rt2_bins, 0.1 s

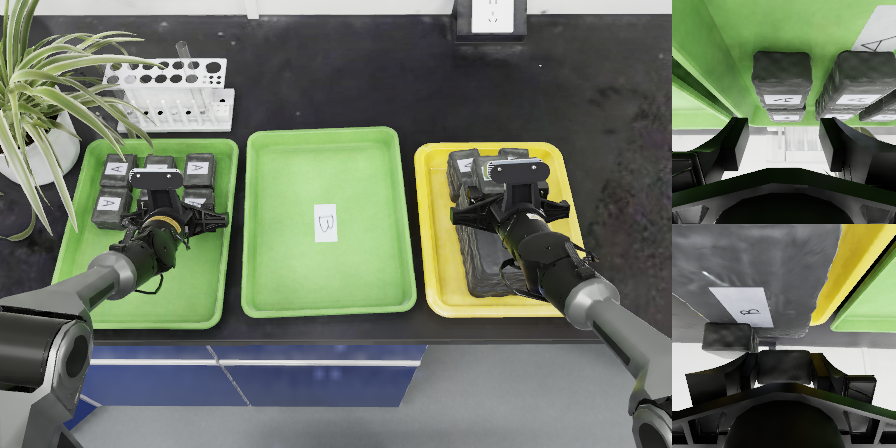R 433 -223 156, 81 5 -58, -7 100 -2, 53. L 450 268 76, 75 1 -66, -1 100 0, 62. Camera -25 6 896, 48 1 -88, 2 -100 -1

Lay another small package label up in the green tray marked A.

0 128 128 128 127 128 128 221 128 128 128 128 128 128 70
